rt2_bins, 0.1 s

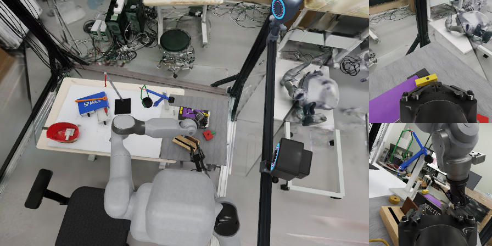R 369 -74 153, 94 33 -10, 34 -80 49, 32. L 580 -151 105, 57 -41 -71, -59 -80 -1, 0. Camera 62 -32 1294, 36 2 -93, 10 -99 1

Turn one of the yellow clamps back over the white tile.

0 128 128 128 128 128 128 163 128 129 128 128 128 128 255
